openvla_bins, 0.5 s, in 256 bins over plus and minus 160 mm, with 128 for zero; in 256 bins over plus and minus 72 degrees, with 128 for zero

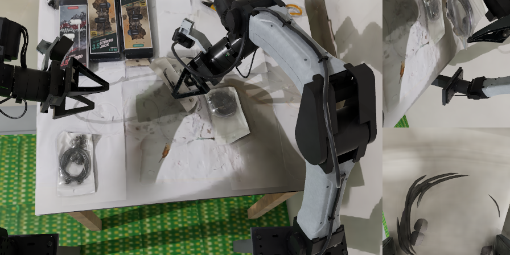R -16 -87 792, -73 50 47, 27 -42 87, 72. L -187 -62 721, 87 13 47, 49 -30 -82, 96. Camera 849, 8 -31 -95

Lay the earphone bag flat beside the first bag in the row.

114 149 106 90 110 160 176 145 121 128 128 148 120 251
